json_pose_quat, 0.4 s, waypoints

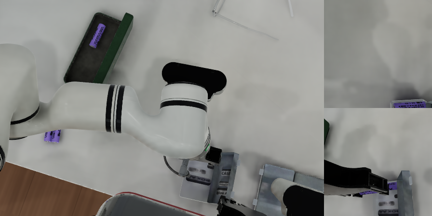R 180 -79 59, 32 46 -83, 6 -88 -46, 9. L 245 -5 56, 1 -11 -99, 5 -99 11, 49. Camera 96 16 1017, 22 6 -97, 28 -96 0
{"right": {"position": [0.180, -0.079, 0.059], "rotation": [0.241, -0.957, 0.010, -0.162], "gripper": 0.009}, "left": {"position": [0.245, -0.005, 0.056], "rotation": [0.053, 0.998, 0.023, 0.002], "gripper": 0.049}}

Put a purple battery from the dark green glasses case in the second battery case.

{"right": {"position": [0.179, -0.080, 0.059], "gripper": 0.003}, "left": {"position": [0.242, -0.016, 0.052], "rotation": [0.052, 0.998, 0.020, 0.003], "gripper": 0.039}}
